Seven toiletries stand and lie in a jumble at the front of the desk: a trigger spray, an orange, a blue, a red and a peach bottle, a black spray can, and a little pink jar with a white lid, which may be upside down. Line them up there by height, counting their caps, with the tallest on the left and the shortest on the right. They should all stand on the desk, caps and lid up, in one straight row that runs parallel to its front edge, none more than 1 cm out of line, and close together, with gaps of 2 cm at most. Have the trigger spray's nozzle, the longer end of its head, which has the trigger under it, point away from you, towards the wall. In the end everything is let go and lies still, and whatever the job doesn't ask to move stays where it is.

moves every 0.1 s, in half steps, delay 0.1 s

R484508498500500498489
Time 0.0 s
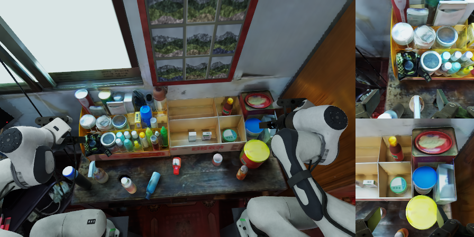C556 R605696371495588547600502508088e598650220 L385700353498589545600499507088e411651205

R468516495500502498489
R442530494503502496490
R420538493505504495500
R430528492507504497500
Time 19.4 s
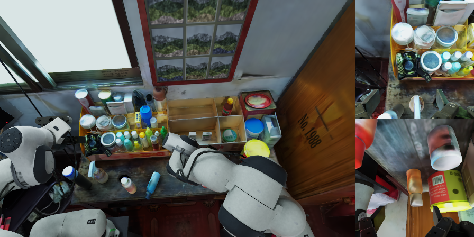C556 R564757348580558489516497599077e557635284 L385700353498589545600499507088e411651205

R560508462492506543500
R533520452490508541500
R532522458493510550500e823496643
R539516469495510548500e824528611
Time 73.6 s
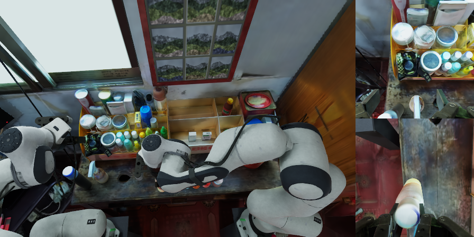C556 R480746325501600497497503600035e585626302 L385700353498589545600499507088e411651205

R585544528504494499490e434500254
R577552525502494498490e423506263
R572562522500494498490e411510271
R568570520499494496490e404514282
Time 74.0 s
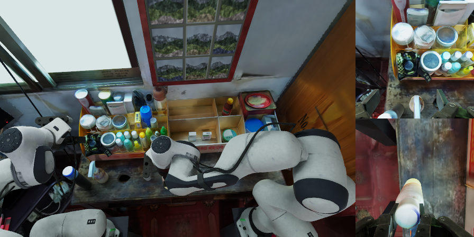C556 R489745327500600501495499600035e590624294 L385700353498589545600499507088e411651205

R556570516e397516300
R544568514e397520318
R531562512e400520336
R517552508e404520351
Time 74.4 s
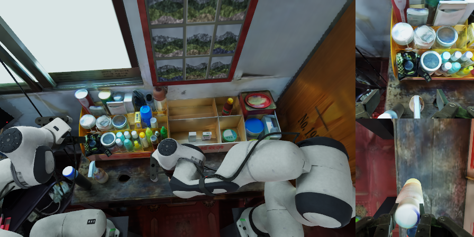C556 R496751329504600503494498600035e589623288 L385700353498589545600499507088e411651205

R504544499495498503490e407520358
R499540492495498505490e409520360
R495534489495498503490e411520360
R495530491495498503490e413518360
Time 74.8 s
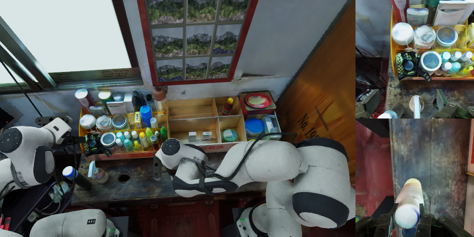C556 R498754330504600503494497600035e588623288 L385700353498589545600499507088e411651205

R495526491495498503490e413518360
R493524493495498503490e413518360
R493524493495498503490e413518360
R493524493495498503490e413518360
R495522493e413518360
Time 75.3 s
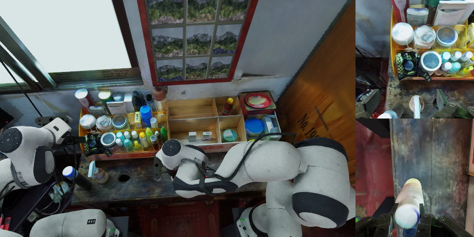C556 R498755329503600502494498600035e588623288 L385700353498589545600499507088e411651205

R497516495e417518359
R498508498e421518358
Re427516356
R496496497e431516357
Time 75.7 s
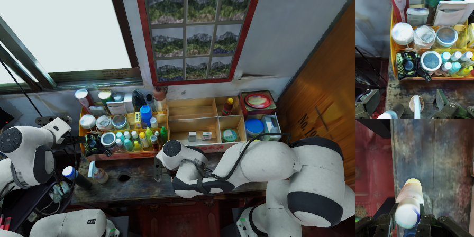C556 R498758329502600501494499600035e586624288 L385700353498589545600499507088e411651205

R497494495e434516355
R497494495e434516355
R497494495e434516355
R497494495e434516355
R497494495e434516355
R497494495e434516355
R499496496e434516355
R499496496e434516355
R499496496e434516355
R501496496e434516355
R503500494 L501518494494500499464
R507502493 L501536490486500498464
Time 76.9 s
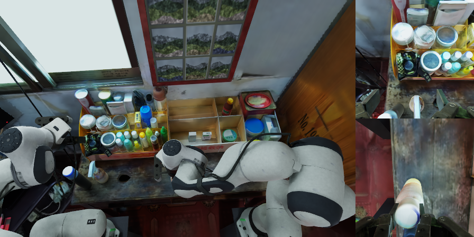C556 R497758329502600501493499600035e586624288 L385700353498589545600499507087e411651206

R507502493 L505562482472500496466
R507502493 L505584480462500495483
R507502493 L505596480453500491500
R507502493 L505598482449500491500
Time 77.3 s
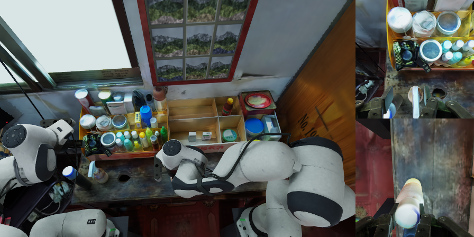C556 R497758329502600501493499600035e586624288 L386710349500595531600497507052e410646211

R507502493498500500527 L504592484445500490500
R505500493498500500527e512500512 L504586486443500490500
R505498493500500500527e514500514 L506586489443500490500
R508498503500502500520 L506588489443500490500
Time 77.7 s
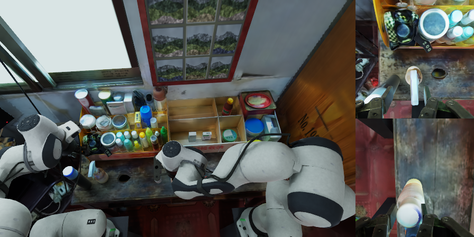C556 R496757325501600500490500599055e587623289 L386724344504600505600495508052e408635225

R517484523500508498507 L508586489447500490500
R521468535502510498500 L508584489453500491500
R521444535502510498500 L509572491465500493500
R520422533502508498500 L509562493477498495500
